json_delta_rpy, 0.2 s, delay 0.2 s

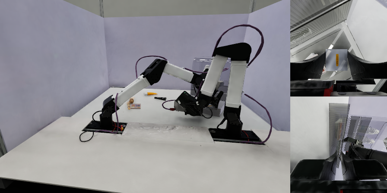R 220 -193 50, 95 -15 -27, 27 -2 96, 10. L 286 -283 41, 42 -64 -64, -83 -55 0, 72. Camera -674 9 403, 94 13 -32, 14 -99 0

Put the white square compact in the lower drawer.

{"right": {"grip": 0.00}, "left": {"position": {"x": 0.3, "y": -0.2, "z": -0.5}, "rotation": {"roll": -0.2, "pitch": -0.1, "yaw": -0.1}, "grip": 0.98}}
